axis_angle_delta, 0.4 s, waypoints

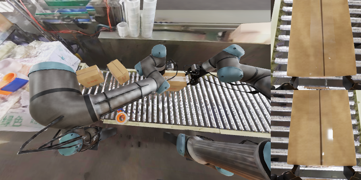R 519 -358 145, 0 26 -97, 100 2 1, 88. L 515 -143 142, 0 -27 -96, -100 -2 0, 88. Camera 148 27 740, 39 6 -92, 8 -100 -4

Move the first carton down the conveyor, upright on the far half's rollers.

right position: 1.0 -3.1 0.0; rotation: 0.31 0.07 0.95 2.3
left position: 1.1 -4.6 0.5; rotation: -0.78 -0.27 0.57 1.1
